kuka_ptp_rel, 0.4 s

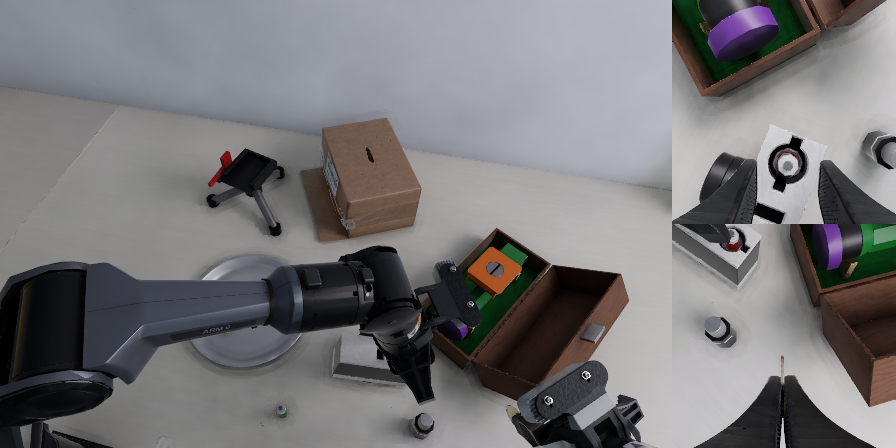R joints -23 50 -27 34 59 -75, 176 -241 151, 41 39 -83, 70 -72 1, 1. L joints -61 118 -94 3 56 -1, 250 -102 114, 20 -21 -96, -86 -51 -7, 33. Camera 1 -67 688, 58 15 -80, 25 -97 0

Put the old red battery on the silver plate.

R: GRIP(0.0)
L: PTP_REL {A1 0.14, A2 1.24, A3 0.39, A4 -0.03, A5 -1.68, A6 0.11}
L: GRIP(32.2)
